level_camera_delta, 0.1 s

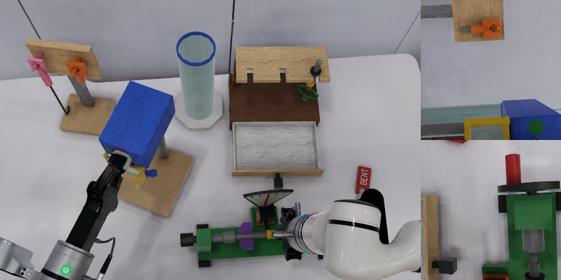R 135 838 172, -9 98 20, 6 21 -98, 9. L -140 657 240, 37 0 93, -1 -100 0, 10. Camera 914, 0 92 39, 100 0 0

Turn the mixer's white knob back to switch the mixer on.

R500500500500500501519 L500500502500500501520
